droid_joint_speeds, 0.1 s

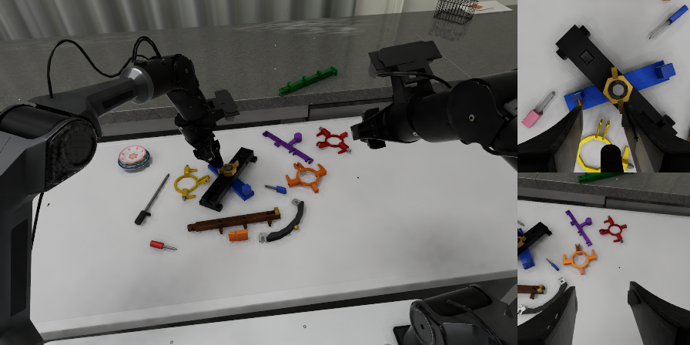R joints 9 48 -46 -1 46 0, 248 -247 245, 69 10 -71, 16 -99 3, 45. L joints -30 123 -105 -15 62 52, 416 31 79, 12 -29 -95, -97 -25 -5, 38. Camera -172 -31 582, 72 -4 -70, -9 -99 -4

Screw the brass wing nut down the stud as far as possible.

[0.00, 0.00, 0.00, 0.00, 0.00, 0.00, 0.55, -0.14, -0.14, 0.26, 0.39, -0.36, -0.93, 0.62]
